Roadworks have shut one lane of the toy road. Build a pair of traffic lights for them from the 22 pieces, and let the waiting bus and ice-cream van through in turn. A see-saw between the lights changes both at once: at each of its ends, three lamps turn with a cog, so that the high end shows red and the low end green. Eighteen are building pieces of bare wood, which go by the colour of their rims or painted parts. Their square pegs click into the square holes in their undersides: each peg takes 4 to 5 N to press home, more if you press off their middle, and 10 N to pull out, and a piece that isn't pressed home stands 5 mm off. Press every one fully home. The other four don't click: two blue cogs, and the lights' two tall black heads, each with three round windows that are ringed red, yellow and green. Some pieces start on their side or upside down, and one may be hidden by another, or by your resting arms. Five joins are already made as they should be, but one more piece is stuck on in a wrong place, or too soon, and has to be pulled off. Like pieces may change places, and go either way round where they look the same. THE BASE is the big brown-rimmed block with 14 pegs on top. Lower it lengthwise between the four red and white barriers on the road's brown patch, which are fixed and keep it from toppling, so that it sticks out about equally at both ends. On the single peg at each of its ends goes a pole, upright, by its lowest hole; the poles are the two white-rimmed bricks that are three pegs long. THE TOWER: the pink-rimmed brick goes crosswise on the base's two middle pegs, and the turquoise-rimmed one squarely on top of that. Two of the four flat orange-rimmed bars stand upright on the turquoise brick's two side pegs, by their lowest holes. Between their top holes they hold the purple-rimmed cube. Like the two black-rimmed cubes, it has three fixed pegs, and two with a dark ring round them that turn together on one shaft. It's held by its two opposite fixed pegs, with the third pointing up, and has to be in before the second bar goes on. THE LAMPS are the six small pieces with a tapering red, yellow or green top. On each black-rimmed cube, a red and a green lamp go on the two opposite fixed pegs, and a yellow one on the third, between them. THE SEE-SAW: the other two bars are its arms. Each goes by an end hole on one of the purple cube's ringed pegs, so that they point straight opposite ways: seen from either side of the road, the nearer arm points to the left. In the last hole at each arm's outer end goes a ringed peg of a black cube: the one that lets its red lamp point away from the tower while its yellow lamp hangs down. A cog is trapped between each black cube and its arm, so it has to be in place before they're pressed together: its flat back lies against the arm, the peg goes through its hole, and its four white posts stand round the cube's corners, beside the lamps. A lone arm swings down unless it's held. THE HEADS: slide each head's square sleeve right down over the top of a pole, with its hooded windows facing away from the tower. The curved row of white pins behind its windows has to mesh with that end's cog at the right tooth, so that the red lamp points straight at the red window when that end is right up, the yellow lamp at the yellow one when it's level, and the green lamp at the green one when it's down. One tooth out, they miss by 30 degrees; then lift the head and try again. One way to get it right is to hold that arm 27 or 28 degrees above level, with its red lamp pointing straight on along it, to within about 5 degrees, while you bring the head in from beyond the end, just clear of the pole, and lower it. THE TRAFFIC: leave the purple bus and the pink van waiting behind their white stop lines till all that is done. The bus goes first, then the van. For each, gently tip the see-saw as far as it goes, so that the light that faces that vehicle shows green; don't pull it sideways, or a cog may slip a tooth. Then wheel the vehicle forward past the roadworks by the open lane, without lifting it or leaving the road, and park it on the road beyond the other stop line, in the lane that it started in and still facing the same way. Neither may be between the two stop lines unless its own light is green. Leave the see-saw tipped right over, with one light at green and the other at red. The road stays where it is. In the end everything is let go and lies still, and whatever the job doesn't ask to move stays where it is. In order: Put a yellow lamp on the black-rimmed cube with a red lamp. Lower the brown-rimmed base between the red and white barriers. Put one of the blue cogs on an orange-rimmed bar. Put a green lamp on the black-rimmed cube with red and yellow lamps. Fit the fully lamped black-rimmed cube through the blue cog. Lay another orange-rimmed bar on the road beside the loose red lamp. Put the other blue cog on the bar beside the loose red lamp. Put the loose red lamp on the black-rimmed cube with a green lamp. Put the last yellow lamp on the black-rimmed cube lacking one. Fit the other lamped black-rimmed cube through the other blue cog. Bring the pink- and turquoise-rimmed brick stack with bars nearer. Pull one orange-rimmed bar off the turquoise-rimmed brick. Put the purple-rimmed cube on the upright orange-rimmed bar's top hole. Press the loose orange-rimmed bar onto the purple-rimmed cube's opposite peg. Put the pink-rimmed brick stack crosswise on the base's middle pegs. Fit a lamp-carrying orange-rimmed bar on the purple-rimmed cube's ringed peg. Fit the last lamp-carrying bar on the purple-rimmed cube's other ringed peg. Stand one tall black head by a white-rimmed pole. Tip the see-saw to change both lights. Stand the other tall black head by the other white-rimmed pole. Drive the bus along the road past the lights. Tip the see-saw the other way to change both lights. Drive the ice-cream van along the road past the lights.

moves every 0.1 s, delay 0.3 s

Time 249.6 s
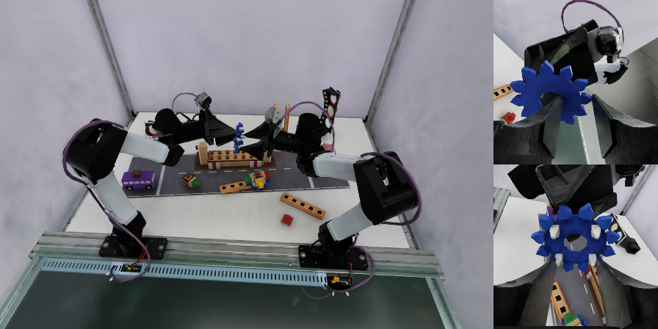C544 R496643426403493523524473593048 L494632424597476502480415451036

hold
L500500500500500500516
L500500500500500500516
L500500500500500500515
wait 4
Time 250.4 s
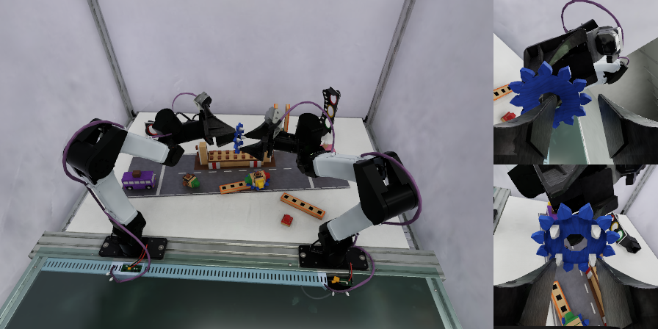C544 R496643426403494523524474593048 L494632424597476502480415451051

L495500501
L491501502
L481503504
L471504505500499500500
L466505513500496500500
L466507516500494501500
L472505524503490503500
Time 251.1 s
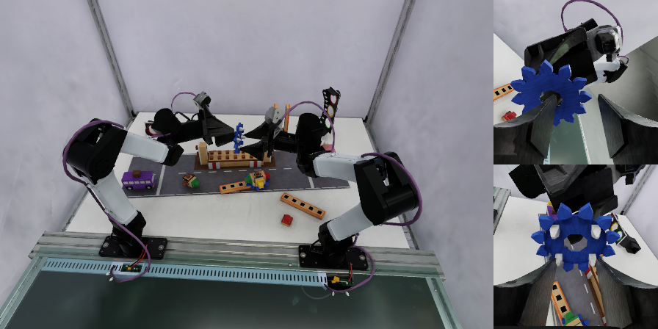C544 R496643425403493523524474593048 L492632425597476502480416450051

L476504532504485505500
L484504525503488505500
L484504531504485506500
L483503539505482507500
